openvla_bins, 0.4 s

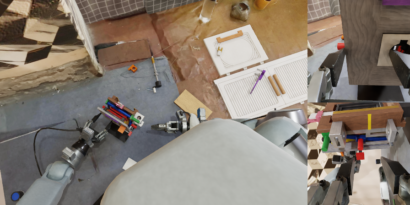R -1 112 1065, -100 -1 -2, -3 31 95, 39. L -212 67 1049, 52 -71 47, 85 51 -16, 60. Camera 1202, 0 -29 -96

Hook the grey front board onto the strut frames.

128 128 128 128 128 128 99 127 129 129 128 128 128 122
